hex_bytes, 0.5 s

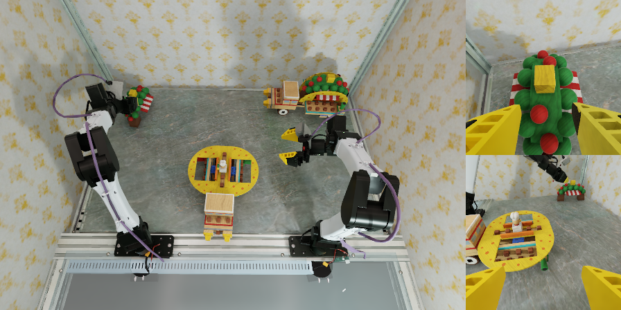R 182 756 464, -95 26 19, 20 2 98, 74. L -434 822 731, 14 54 83, 99 -2 -15, 50. Camera 954, 1 87 49, 100 -1 0

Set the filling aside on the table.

80080080080080080037880580981B8047F27F775D
